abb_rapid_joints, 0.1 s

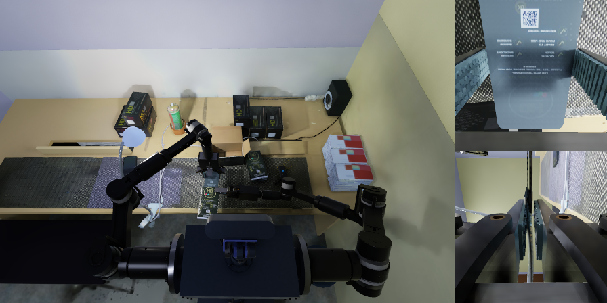R joints -42 63 -69 4 -43 136, 384 93 136, 9 100 -1, 0 -1 -100, 6. L joints -1 81 -57 89 -90 -45, 466 126 139, 0 -1 -100, 6 100 -1, 73. Camera -106 18 1300, 53 2 -85, 1 -100 -2
T_ROB_R: MoveAbsJ [-41.6,62.7,-69.5,4.4,-43.4,135.7], vmax, fine, tool0;
T_ROB_R: g_MoveTo 6.2;
T_ROB_L: MoveAbsJ [-0.7,81.3,-56.9,89.4,-90.2,-44.9], vmax, fine, tool0;
T_ROB_L: g_MoveTo 72.8;

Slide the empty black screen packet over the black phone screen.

T_ROB_R: g_MoveTo 4.6;
T_ROB_L: MoveAbsJ [-0.7,80.4,-58.8,89.4,-90.2,-45.6], vmax, fine, tool0;
T_ROB_L: g_MoveTo 69.2;
